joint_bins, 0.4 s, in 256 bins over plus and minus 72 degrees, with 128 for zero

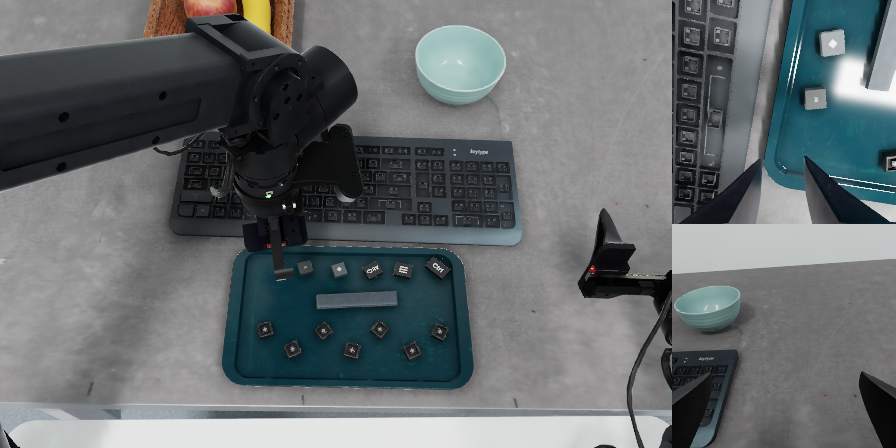R joints 1 1 0 -11 1 4, 239 -304 127, 97 0 -24, -2 -100 -7, 88. L joints -43 109 81 -61 -2 39, 265 70 67, 2 2 -100, -99 -16 -2, 22. Camera -33 5 623, 48 0 -87, -1 -100 0

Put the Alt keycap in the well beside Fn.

128 128 128 128 128 128 255 123 130 129 129 129 118 67
